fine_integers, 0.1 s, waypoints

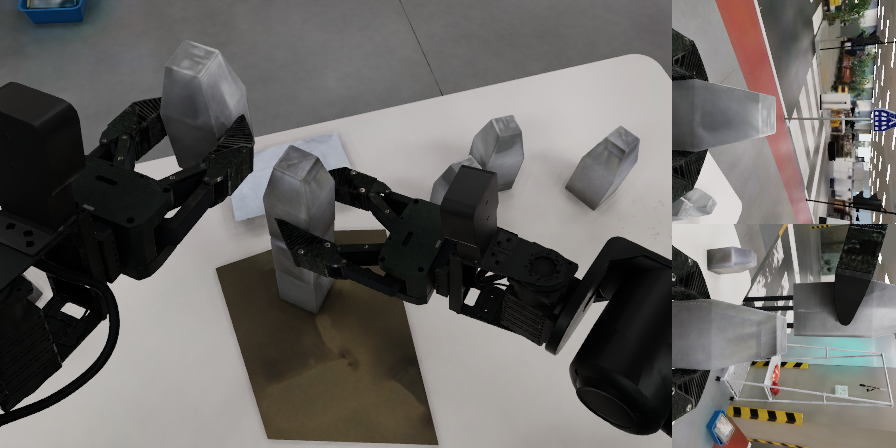R 569 -7 201, 69 70 -17, 71 -71 0, 48. L 598 48 326, 75 -60 -27, -63 -78 0, 49. Camera 232 42 745, 48 -14 -87, -27 -96 0
56858,-690,20131,-19225,-7959,-16216,4836,59772,4763,32551,20988,-7390,15977,4860

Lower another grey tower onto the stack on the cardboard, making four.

56827,-666,20161,-19207,-7963,-16232,3830,59060,3085,33756,21237,-7166,16068,3867
